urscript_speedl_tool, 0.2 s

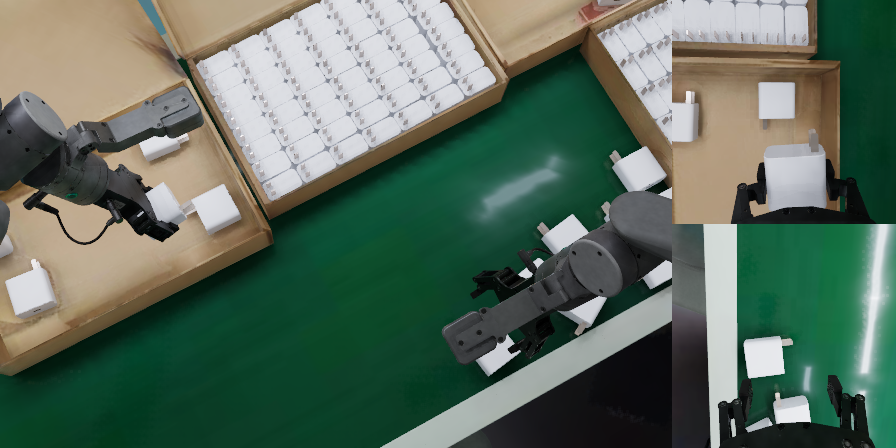R 195 976 187, -26 96 -7, -55 -9 83, 70. L -219 969 318, 34 94 5, 52 -14 -84, 50. Camera 1097, 0 96 30, 100 0 0

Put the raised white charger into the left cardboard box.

speedl(in_tool([-0.045, -0.066, 0.092, 0.30, -0.52, -0.05]), a=5) # right
rq_move(0) # right
speedl(in_tool([-0.055, -0.046, 0.105, 0.41, -0.41, 0.32]), a=5) # left
rq_move(225) # left
